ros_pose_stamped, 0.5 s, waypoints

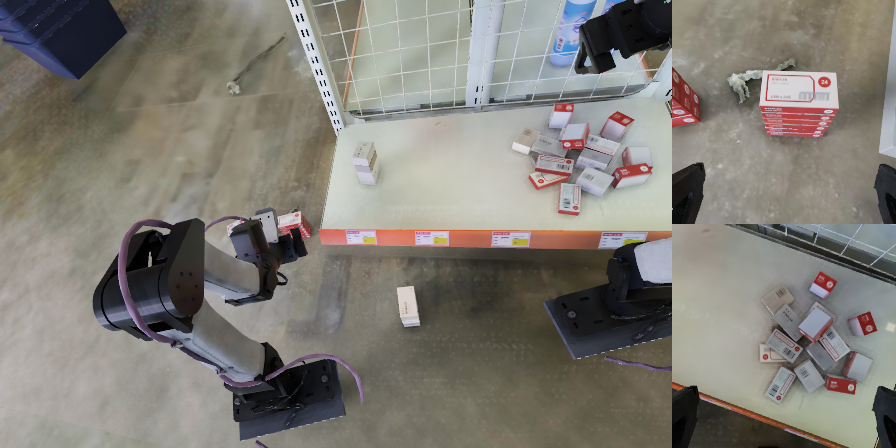R 276 -353 435, 47 -1 -88, 0 -100 1, 90. L 345 285 134, 76 -5 -65, -6 -100 0, 88. Camera -113 41 831, 54 12 -83, -19 -95 -26
right_pose: {position: {x: 0.2757, y: -0.3526, z: 0.4353}, orientation: {x: 0.971, y: 0.001, z: 0.241, w: 0.003}}
right_gripper: {position: 0.0896}
left_pose: {position: {x: 0.3447, y: 0.2849, z: 0.1339}, orientation: {x: 0.907, y: -0.027, z: 0.421, w: 0.014}}
left_gripper: {position: 0.0884}

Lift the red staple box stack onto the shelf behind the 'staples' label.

left_pose: {position: {x: 0.3502, y: 0.2822, z: 0.1027}, orientation: {x: 0.890, y: -0.045, z: 0.453, w: 0.024}}
left_gripper: {position: 0.0894}
